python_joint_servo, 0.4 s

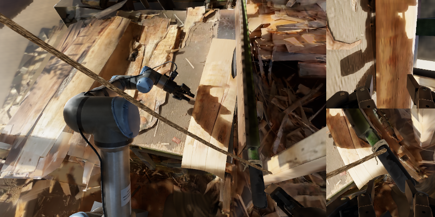R joints -95 -38 -125 -81 97 31, 233 -342 367, 45 8 -89, -50 -80 -32, 45. L joints -83 -140 -76 -81 31 28, 706 -61 69, -13 -88 -46, -4 -46 89, 50. Camera 161 -121 861, 48 22 -85, 23 -97 -12
right.servo_j([-1.666, -0.656, -2.190, -1.407, 1.692, 0.542])
right.gripper.move(0.045)
left.servo_j([-1.456, -2.436, -1.333, -1.405, 0.538, 0.480])
left.gripper.move(0.050)

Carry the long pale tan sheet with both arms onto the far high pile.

right.servo_j([-2.044, -0.366, -2.432, -1.477, 1.966, 0.819])
